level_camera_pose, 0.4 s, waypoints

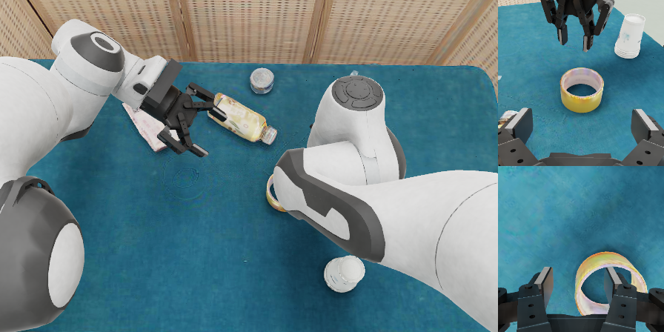R 142 751 291, 0 100 0, -74 -1 -67, 45. L -78 686 367, 78 52 -35, -39 -3 -92, 85. Camera 860, -1 92 40, 100 1 0
R536688323500600500426499433045 L481672342578552465461497408085

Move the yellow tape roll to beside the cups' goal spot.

R530698332501600500417500444045 L489678354585533458456500410085
